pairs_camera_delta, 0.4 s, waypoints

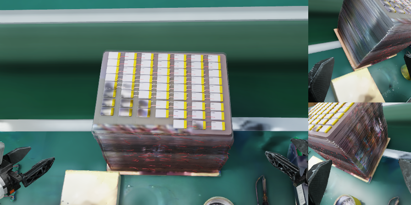R 269 96 720, -58 -44 68, 81 -22 55, 82. L -245 113 727, 62 -44 66, 78 20 -60, 82. Camera 925, -3 -51 -86

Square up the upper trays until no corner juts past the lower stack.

R: position x=+7 y=+3 z=+5 rotation rx=-1.4 ry=+1.6 rz=+0.9 grip=+1 | L: position x=-1 y=+1 z=+1 rotation rx=-0.1 ry=+0.0 rz=-0.2 grip=+1
